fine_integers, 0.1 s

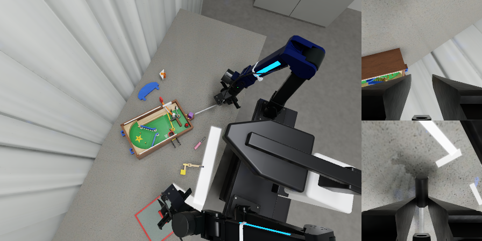R 221 -259 37, 14 17 -97, -75 66 1, 19. L 326 313 218, 77 0 -64, 36 82 44, 30. Camera 303 190 962, 11 -26 -96, -92 -39 0
22123,-25924,3657,-12101,26732,1459,1895,32607,31288,21830,6768,21782,3232,2992

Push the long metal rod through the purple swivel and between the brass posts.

22639,-25572,3777,-12034,26868,1326,0,32614,31267,21836,6777,21780,3222,2976
